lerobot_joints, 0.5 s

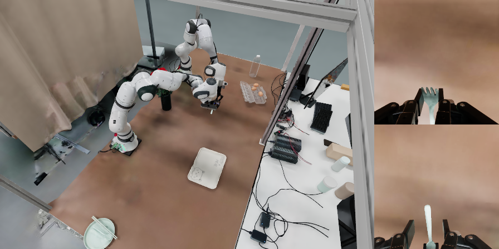R joints 31 27 13 -97 7 132 118, 500 -18 208, -2 25 -97, -99 -16 -3, 46. L joints -19 19 -20 -124 -29 157 -112, 485 109 147, 7 -42 -91, 98 19 -1, 25. Camera 842 -1157 1378, -29 58 -76, 90 44 0
{"right_j1.pos": 31.1, "right_j2.pos": 27.1, "right_j3.pos": 12.7, "right_j4.pos": -97.1, "right_j5.pos": 7.2, "right_j6.pos": 132.4, "right_j7.pos": 118.3, "right_grip.pos": 52, "left_j1.pos": -19.2, "left_j2.pos": 19.4, "left_j3.pos": -20.3, "left_j4.pos": -123.9, "left_j5.pos": -28.9, "left_j6.pos": 157.4, "left_j7.pos": -112.4, "left_grip.pos": 28}

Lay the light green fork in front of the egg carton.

{"right_j1.pos": 24.9, "right_j2.pos": 17.8, "right_j3.pos": 13.2, "right_j4.pos": -104.0, "right_j5.pos": 11.3, "right_j6.pos": 128.0, "right_j7.pos": 111.9, "right_grip.pos": 60, "left_j1.pos": -8.0, "left_j2.pos": 7.5, "left_j3.pos": -17.2, "left_j4.pos": -137.5, "left_j5.pos": -36.9, "left_j6.pos": 154.3, "left_j7.pos": -99.3, "left_grip.pos": 0}
